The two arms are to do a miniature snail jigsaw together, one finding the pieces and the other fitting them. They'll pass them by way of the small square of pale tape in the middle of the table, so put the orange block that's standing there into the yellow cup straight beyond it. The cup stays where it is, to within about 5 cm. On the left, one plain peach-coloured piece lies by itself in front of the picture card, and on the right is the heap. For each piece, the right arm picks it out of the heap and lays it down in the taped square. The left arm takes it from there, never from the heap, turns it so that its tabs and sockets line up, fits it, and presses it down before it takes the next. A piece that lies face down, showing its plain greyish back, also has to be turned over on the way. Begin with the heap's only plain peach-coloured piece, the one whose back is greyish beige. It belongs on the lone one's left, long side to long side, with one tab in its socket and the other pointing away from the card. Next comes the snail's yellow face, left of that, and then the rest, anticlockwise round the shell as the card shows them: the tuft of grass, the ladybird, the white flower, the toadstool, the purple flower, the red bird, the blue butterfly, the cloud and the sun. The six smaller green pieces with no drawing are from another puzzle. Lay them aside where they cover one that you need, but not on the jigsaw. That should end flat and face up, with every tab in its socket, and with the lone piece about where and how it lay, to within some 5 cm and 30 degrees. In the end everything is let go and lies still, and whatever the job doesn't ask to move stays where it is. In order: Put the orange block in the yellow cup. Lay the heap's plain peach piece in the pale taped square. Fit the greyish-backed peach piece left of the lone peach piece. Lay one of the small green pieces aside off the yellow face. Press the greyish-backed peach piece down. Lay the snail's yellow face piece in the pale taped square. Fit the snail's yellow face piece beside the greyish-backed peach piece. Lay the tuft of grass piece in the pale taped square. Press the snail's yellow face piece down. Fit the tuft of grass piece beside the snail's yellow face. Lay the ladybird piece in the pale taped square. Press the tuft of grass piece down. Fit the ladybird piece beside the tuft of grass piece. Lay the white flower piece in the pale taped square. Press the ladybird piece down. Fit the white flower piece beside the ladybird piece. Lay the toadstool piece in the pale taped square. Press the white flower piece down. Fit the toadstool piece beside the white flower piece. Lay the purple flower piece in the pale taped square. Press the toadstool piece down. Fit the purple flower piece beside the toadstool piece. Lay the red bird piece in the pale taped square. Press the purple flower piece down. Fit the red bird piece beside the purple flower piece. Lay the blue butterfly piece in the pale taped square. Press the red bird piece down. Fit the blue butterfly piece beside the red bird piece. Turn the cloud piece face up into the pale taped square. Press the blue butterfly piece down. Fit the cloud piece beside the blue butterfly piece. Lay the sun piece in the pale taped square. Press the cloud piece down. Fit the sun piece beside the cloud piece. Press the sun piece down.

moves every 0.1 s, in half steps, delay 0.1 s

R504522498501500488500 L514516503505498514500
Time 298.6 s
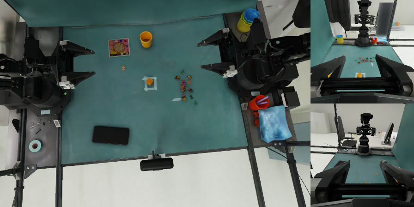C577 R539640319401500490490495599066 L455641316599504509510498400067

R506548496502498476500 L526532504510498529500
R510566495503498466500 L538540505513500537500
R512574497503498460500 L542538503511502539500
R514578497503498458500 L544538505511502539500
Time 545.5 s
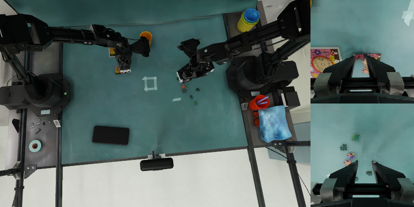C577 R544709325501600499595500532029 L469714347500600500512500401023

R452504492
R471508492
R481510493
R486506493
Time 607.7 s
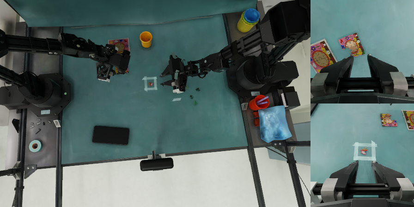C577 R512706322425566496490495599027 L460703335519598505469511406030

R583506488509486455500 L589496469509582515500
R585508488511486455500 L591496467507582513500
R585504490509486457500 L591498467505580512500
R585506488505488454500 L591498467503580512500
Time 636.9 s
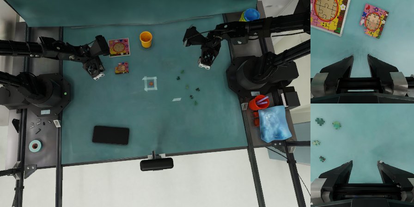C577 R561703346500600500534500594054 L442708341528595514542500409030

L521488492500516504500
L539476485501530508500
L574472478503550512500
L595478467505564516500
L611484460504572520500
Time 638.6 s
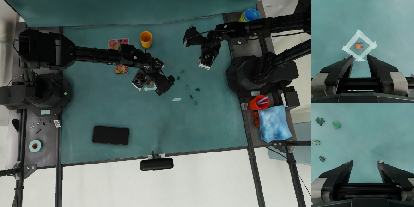C577 R561703345500600500534500594054 L496710323498600500429499429030

L517502489
L513492489
L511490489
L511490491
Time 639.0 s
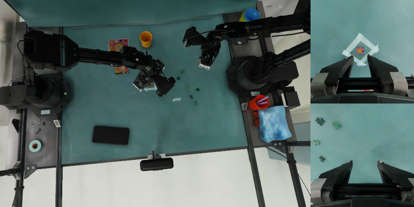C577 R561703345500600500534500594054 L497712323499600500429499429030

L511490491
L509490493
L504494494
L504494496
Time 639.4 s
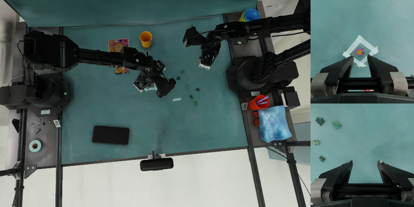C577 R561703345500600500534500594054 L498712322500600500428500431030

L504494498
L502496500
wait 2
L506504498
L510510499500498496500
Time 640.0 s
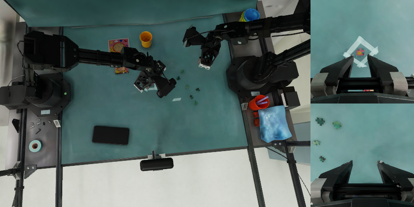C577 R561703345500600500534500594054 L498711322500600500428500431030

L508514499
L502516498
L494520498500500504500
L492520497
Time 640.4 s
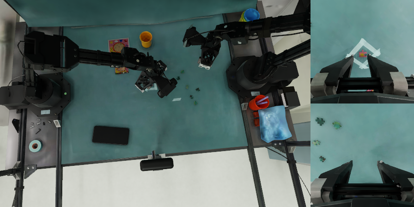C577 R561703345500600500534500594054 L500711321503600500428502431030

L492520499
L492518499
L490520499500498506500
L490522501498498506500
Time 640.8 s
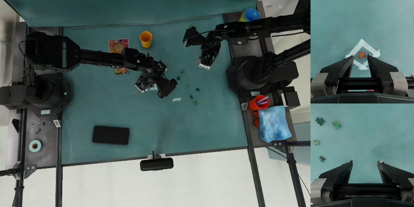C577 R561703345500600500534500594054 L500713321502600500428502431030

L492518499
L494516502
L494510502
L496510504
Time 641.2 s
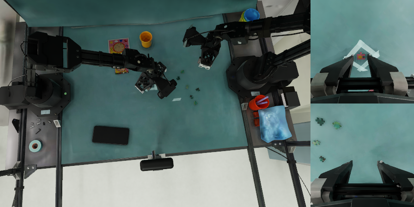C577 R561703345500600500534500594054 L499714321500600499428500431030

L496510504
L494510502
L496508502
L498506504
L498506502
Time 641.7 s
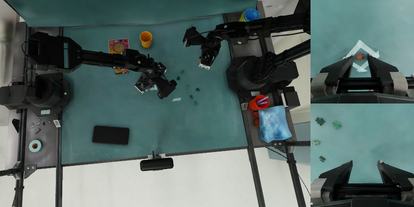C577 R561703345500600500534500594054 L499715321500600499428499431030

hold
hold
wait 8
L498500500500500500483
L498500502500498500483
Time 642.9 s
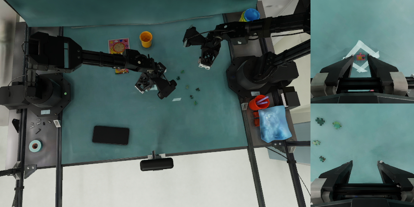C577 R561703345500600500534500594054 L499715321500600499428499431027

L498500500500500502490
L496502498
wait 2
L502492498500500498506
L504484498
L506476500502500494500
L508468501501500492500
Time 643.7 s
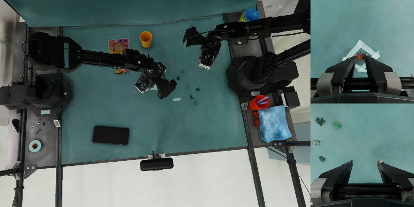C577 R561703345500600500534500594054 L499715321499600499428499431018

L506462504501498492500
L499458508503496492500
L476460522503484492500
L457466537502470494500
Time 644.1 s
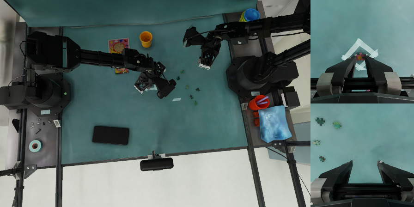C577 R561703345500600500534500594054 L497714321499600499429499430018

L442470550500462494500
L433472557500458494500
L431474557502454494500
L432478553502454494500
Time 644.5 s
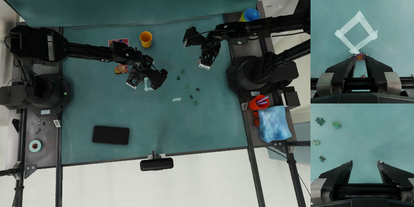C577 R561703345500600500534500594054 L486712328499600499447499415018

L434480551502456494500
L432480549502456496500
L434482549502456496500
L434482547502456496500
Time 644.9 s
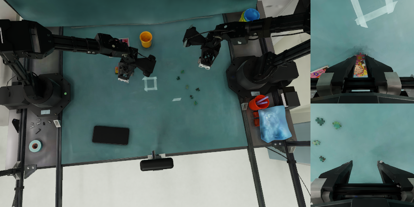C577 R561703345500600500534500594054 L473712336498600499472499404018

L436486547502456496500
L436488545502456496500
L447498540502466496500
L457504535502474496500
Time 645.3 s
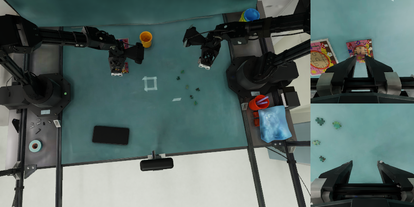C577 R561703345500600500534500594054 L461711343498600499498499400018

L474508522502486496500
L489508513502494496500
L499504508
L502500504
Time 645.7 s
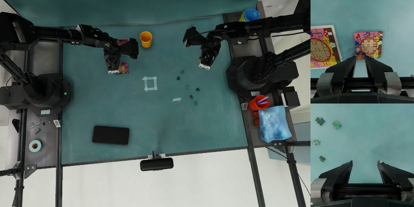C577 R561703345500600500534500594054 L457714346499600499506499400018

L500498504
L500498504
L498498504
L500498504
L500498504
L500498504
hold
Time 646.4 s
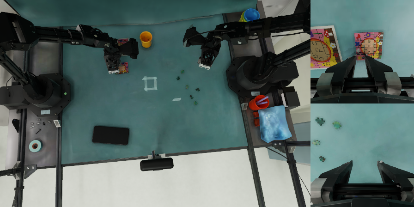C577 R561703345500600500534500594054 L457714347500600499506499400018

hold
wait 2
L500498498500496500500
L500500498502494500500
hold
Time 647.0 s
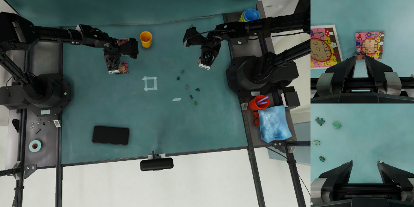C577 R561703345500600500534500594054 L456714347499600499509500400018

hold
L502498498
L502498496
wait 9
L500502498498502500500
L502502496500506500500
hold
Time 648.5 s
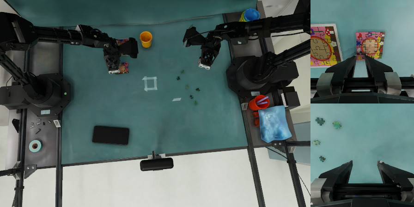C577 R561703345500600500534500594054 L456714347500600500509500400018

hold
hold
hold
hold
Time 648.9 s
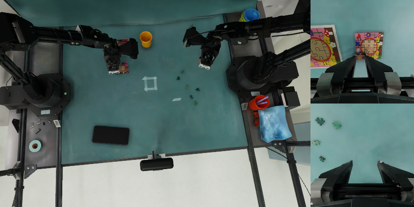C577 R561703345500600500534500594054 L457714346500600500508500400018

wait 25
L498500500
hold
hold
hold
hold
hold
hold
hold
hold
hold
hold
hold
hold
hold
L500500500500498500514
L500500500500500500505
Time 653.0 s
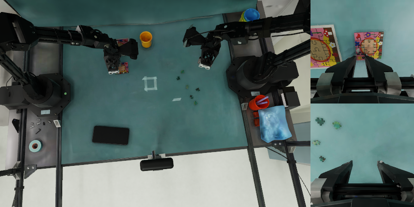C577 R561703345500600500534500594054 L457714346499600500507500400022

hold
hold
hold
hold
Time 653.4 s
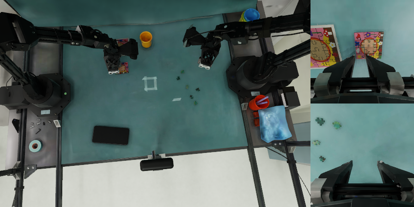C577 R561703345500600500534500594054 L457714346499600500507500400023

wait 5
L500498498500500500484
L502498500500500498484
L500498500500500498492
hold
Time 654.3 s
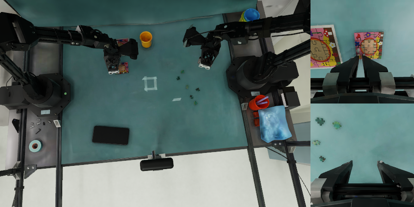C577 R561703345500600500534500594054 L457714346500600500507500400005

L500496500
hold
L496504500498498502500
L496510498498500504500
L496510498
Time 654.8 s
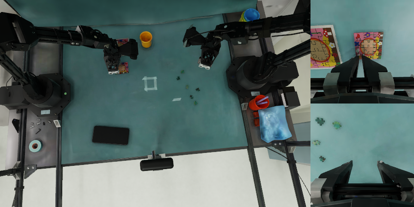C577 R561703345500600500534500594054 L456715346500600500507500400005

L496508500
L498506500
L498506500
L498508502
L498506500
L498508500
L496506500
L498506500
L498506500
L498506500
L498506500
L498506500
L498506500
L498504500
L502496502500500498500
L504490502502500496500
L508482507502498494500
L512472507505498492500
L504468504507496490540
L498468502507492488540
L481470493507482485536
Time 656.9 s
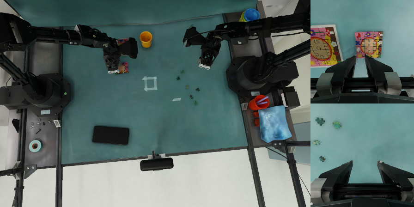C577 R561703345500600500534500594054 L457712346502600501508501400028

L469466490508476479517
L461464485508470475507
L459464487508468475500
L457466483508468475500
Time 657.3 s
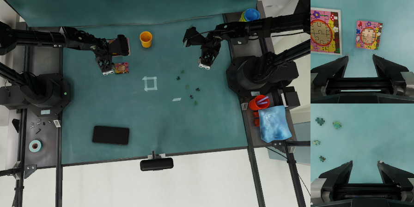C577 R561703345500600500534500594054 L451708344512599506523503403054

L457468485506468474500
L463472487506472476500
L469478490504478480500
L483488493503488488500
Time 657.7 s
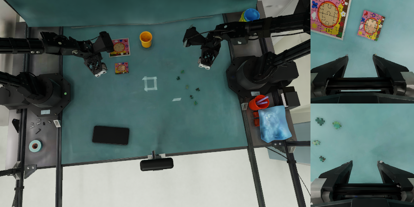C577 R561703345500600500534500594054 L443702341526596513542501409054

L492494497500494494500
hold
hold
hold
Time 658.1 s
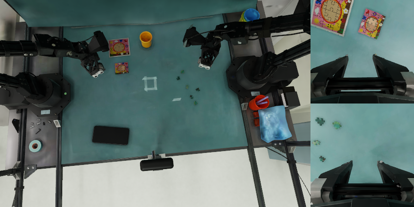C577 R561703345500600500534500594054 L442701341527595513544500410054

hold
hold
hold
hold
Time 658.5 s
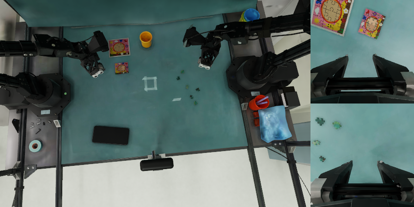C577 R561703345500600500534500594054 L442701341527595513544500410054

hold
hold
hold
hold
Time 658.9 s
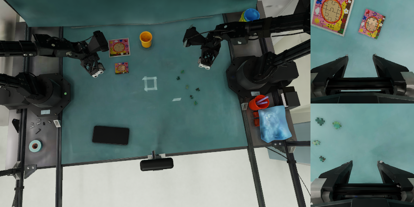C577 R561703345500600500534500594054 L442701341528595513544500410054

hold
hold
hold
hold
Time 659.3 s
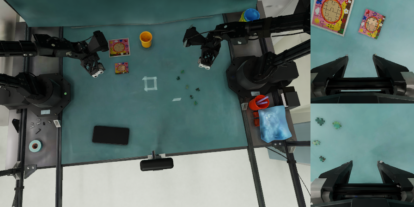C577 R561703345500600500534500594054 L442701341528595513544500410054

done
